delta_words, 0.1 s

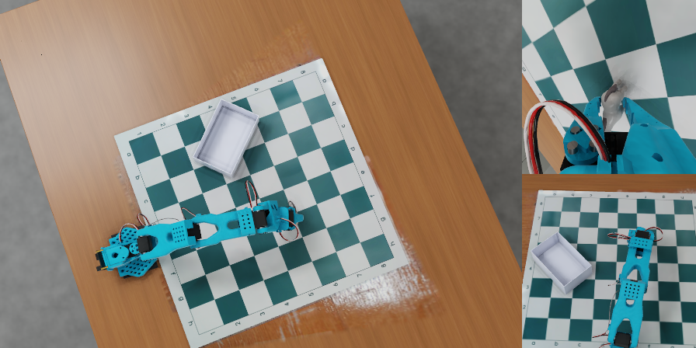R 80 1467 150, 44 89 11, -90 44 2, 24. Camera 1498, 0 99 17, 100 0 0

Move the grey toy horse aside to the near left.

R right 0 tipaway 0 close 12
